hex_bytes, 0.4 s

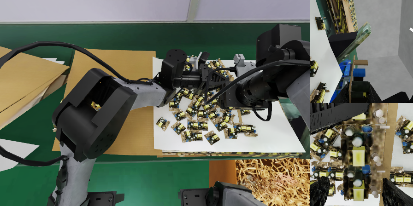R 229 394 225, 1 96 29, 100 0 -5, 59. L 229 393 303, 100 1 -5, 1 -99 -15, 16. Camera 523, 1 87 49, 100 -1 0

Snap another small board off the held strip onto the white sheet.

80380B7F47EE806804D498008008007F780280DFFF
